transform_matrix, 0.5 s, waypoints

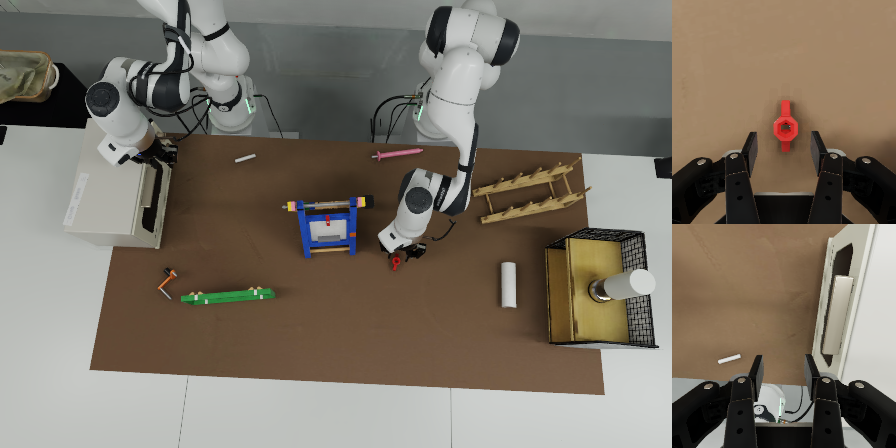R 398 -455 298, 0 0 -100, 6 -100 0, 42. L 581 225 46, 24 -3 -97, -18 -98 -1, 53. Camera 875 42 1449, -27 -1 -96, -4 100 0
right matrix: 0.998 0.060 0.000 0.398 0.060 -0.998 -0.004 -0.455 0.000 0.004 -1.000 0.298; gripper: 0.042
left matrix: 0.954 -0.179 0.239 0.581 -0.176 -0.984 -0.033 0.225 0.241 -0.010 -0.971 0.046; gripper: 0.053

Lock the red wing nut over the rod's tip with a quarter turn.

left matrix: 0.950 -0.179 0.255 0.591 -0.173 -0.984 -0.047 0.221 0.259 0.000 -0.966 0.029; gripper: 0.052
